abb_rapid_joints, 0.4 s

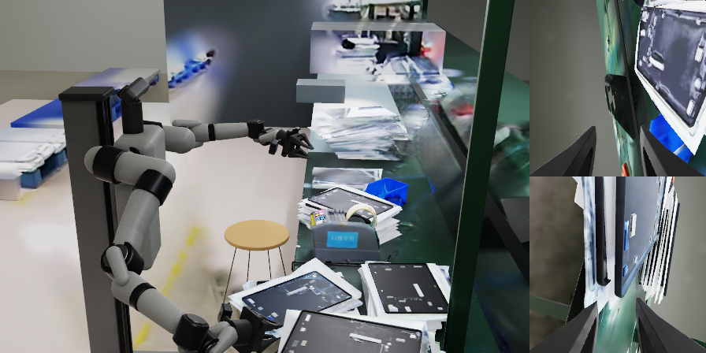R joints 9 54 31 -74 -63 -75 10, 452 -453 26, 75 57 -34, 27 20 94, 30. L joints 12 77 30 -109 -8 -41 -21, 551 323 222, 76 -60 -26, -20 16 -97, 35. Torso joints 480. Base. Camera 475 -1673 861, -4 94 -34, 100 4 0
T_ROB_R: MoveAbsJ [9.4,54.2,31.1,-73.9,-63.0,-75.4,9.6], vmax, fine, tool0;
T_ROB_R: g_MoveTo 30.1;
T_ROB_L: MoveAbsJ [12.3,76.6,29.8,-109.3,-8.1,-40.9,-20.9], vmax, fine, tool0;
T_ROB_L: g_MoveTo 34.7;
Set_torso [480.0];
Set_base [0.0,0.0,0.0];

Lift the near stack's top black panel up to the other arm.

T_ROB_R: MoveAbsJ [10.1,53.2,31.6,-75.8,-60.3,-74.5,5.9], vmax, fine, tool0;
T_ROB_R: g_MoveTo 29.4;
T_ROB_L: g_MoveTo 35.5;
Set_base [-0.1,0.1,0.0];
